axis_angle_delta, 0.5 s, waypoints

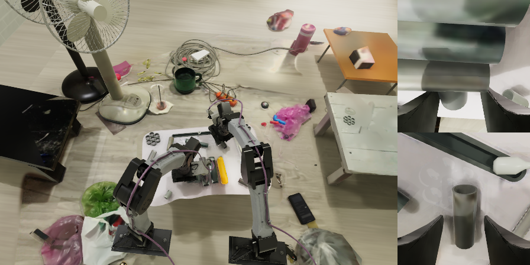R 483 -64 21, 27 19 -94, 58 -81 0, 51. L 270 136 24, 7 1 -100, -97 -23 -7, 49. Camera -110 21 985, 55 3 -84, 9 -100 2

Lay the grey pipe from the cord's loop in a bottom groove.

right position: 0.3 0.1 0.0; rotation: -0.04 -0.93 -0.37 0.8; gripper: 5.1
left position: 0.1 -2.6 -0.5; rotation: -0.76 0.40 0.52 3.1; gripper: 0.6
